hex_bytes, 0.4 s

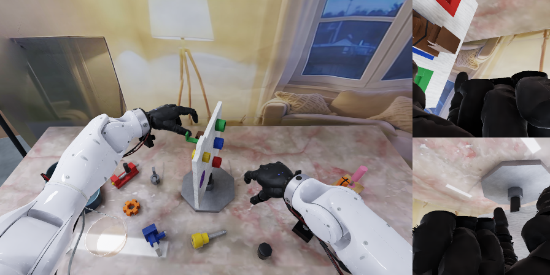R 142 574 353, -52 85 -5, 5 -2 -100, 44, tips -24 -125 182, -20 -180 186, -18 -134 104, -4 -136 98, 14 -135 95. L -50 489 530, 90 34 -27, 28 1 96, 51, tips -6 122 199, 0 185 188, 1 131 108, 14 131 99, 30 132 94. Camera 720, 0 71 71, 100 0 0

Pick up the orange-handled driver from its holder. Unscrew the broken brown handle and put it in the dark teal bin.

9EC79C71B7E3B8389082B8008008008008008008008008008008008008008008007FF8057FF8008008006F4800800800800800800800800800800800800800800800
